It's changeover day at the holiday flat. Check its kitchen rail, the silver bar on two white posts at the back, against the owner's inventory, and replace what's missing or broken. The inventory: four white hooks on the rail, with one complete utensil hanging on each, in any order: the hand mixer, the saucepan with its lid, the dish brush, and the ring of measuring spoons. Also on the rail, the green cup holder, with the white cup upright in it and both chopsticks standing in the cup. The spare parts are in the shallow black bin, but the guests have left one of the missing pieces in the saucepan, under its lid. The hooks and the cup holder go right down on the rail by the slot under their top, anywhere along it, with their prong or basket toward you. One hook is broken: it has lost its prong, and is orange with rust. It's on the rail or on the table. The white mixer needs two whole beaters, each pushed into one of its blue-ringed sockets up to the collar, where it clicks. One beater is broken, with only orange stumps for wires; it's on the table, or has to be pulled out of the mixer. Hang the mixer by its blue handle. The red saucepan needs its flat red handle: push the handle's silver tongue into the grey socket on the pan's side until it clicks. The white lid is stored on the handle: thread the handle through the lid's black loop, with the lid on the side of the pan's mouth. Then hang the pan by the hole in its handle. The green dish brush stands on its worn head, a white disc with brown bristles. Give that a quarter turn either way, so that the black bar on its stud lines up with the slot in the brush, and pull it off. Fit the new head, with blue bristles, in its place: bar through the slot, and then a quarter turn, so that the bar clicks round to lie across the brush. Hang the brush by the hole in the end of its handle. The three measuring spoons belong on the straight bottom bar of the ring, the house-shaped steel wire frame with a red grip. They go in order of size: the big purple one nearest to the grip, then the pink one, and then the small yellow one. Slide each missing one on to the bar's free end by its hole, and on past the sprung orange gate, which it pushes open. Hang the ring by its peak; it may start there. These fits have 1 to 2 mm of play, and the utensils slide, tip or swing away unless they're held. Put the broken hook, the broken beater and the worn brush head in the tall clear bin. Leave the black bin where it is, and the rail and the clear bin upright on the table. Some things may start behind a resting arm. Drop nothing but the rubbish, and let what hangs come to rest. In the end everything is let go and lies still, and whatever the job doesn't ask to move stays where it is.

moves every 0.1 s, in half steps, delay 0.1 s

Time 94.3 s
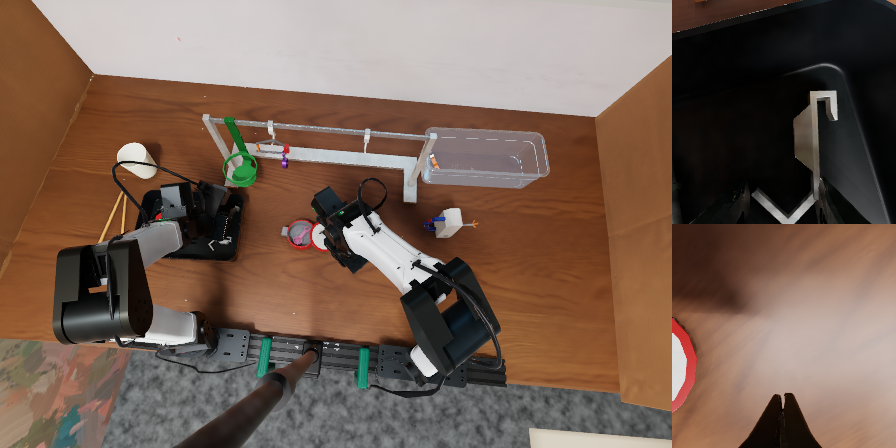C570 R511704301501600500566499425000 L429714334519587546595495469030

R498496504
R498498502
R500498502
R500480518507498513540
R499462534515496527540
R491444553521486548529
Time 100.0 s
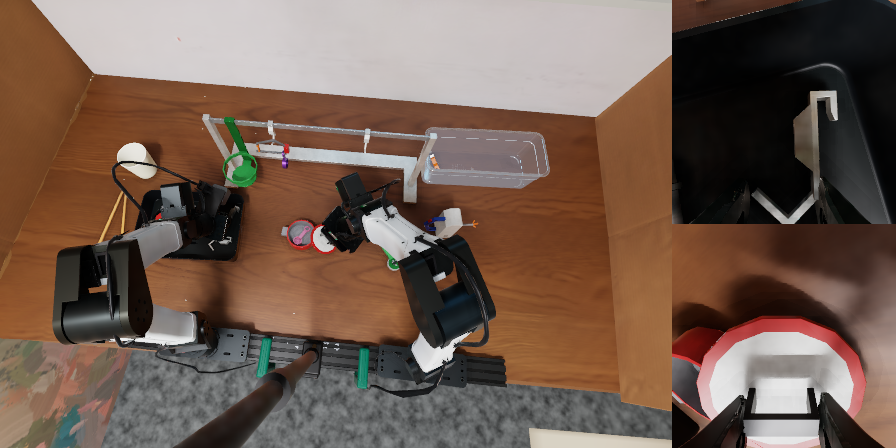C570 R498707315455589506569539439031 L429714334519587546595495469030

R556432453499530442490
R576452451500536432490
R573504467503532442490
R561548482504526453490
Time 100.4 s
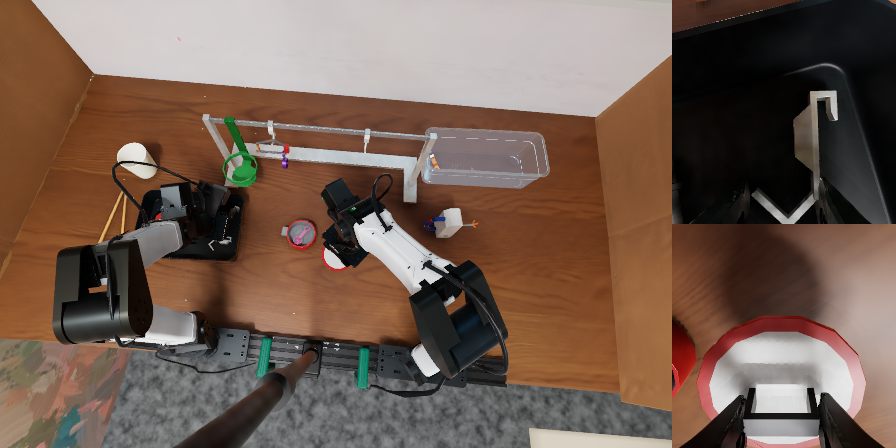C570 R507702302487599499571509430031 L429714334519587546595495469030

R543560492503518472490
R528558493500512482490
R514536501503506492490
R508526503503504494490
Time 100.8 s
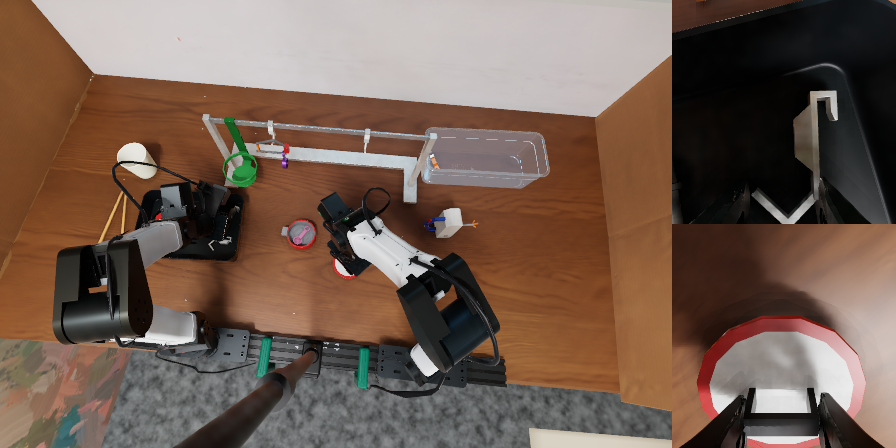C570 R512712300498600500567502426031 L429714334519587546595495469030

R506514501
R504506500
R504500502
R504500502
